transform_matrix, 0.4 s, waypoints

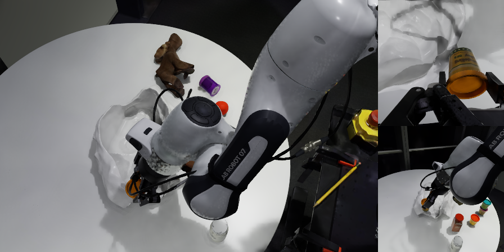R 619 198 134, 37 25 -90, -55 83 1, 51. Camera 391 425 972, 18 -46 -87, -93 -37 0
matrix: -0.748 -0.552 0.369 0.619 -0.492 0.834 0.250 0.198 -0.446 0.006 -0.895 0.134; gripper: 0.051

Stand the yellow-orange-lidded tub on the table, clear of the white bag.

matrix: -0.851 -0.325 0.413 0.557 -0.292 0.946 0.143 0.263 -0.437 0.001 -0.900 0.122; gripper: 0.010
